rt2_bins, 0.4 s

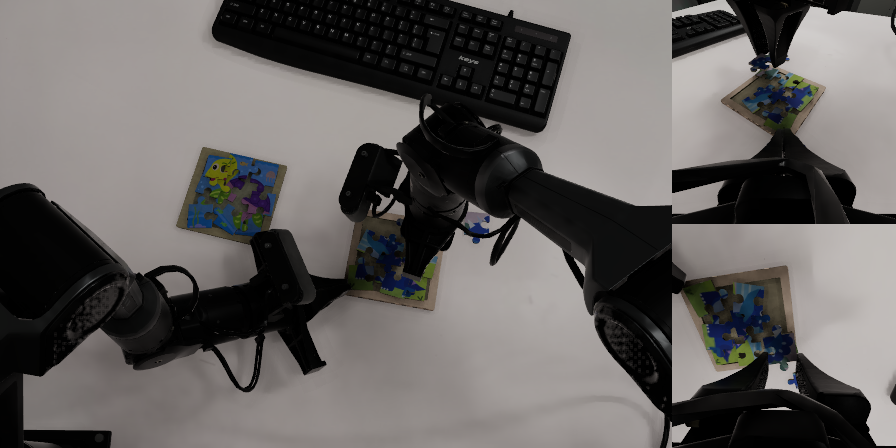R 289 -100 42, 3 -5 -100, 95 -32 4, 29. L 219 4 15, 35 -77 -53, -91 -42 0, 0. Camera 7 -9 852, 33 2 -94, 3 -100 -1

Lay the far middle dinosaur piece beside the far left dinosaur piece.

0 131 86 128 132 129 136 185 128 127 129 128 128 128 255
